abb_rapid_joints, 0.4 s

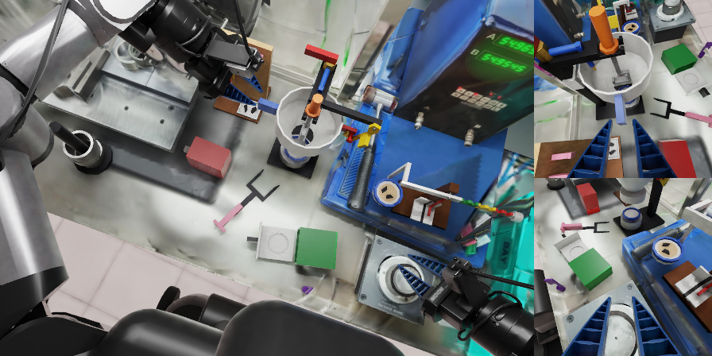R joints -68 -121 99 -128 11 -27 -16, 280 -257 173, 37 65 -67, 87 -49 1, 26. L joints -88 64 -78 -59 -34 -75 3, 479 144 252, 1 -73 -69, -99 11 -13, 25. Camera 159 44 882, 26 3 -96, 33 -94 6
T_ROB_R: MoveAbsJ [-67.9,-120.6,98.6,-127.7,11.5,-26.7,-16.1], vmax, fine, tool0;
T_ROB_R: g_MoveTo 25.9;
T_ROB_L: MoveAbsJ [-87.8,63.9,-77.7,-58.6,-33.6,-75.0,3.2], vmax, fine, tool0;
T_ROB_L: g_MoveTo 25.5;

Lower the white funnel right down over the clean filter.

T_ROB_R: g_MoveTo 26.0;
T_ROB_L: MoveAbsJ [-86.5,61.0,-77.8,-52.5,-31.0,-78.0,1.1], vmax, fine, tool0;
T_ROB_L: g_MoveTo 25.7;
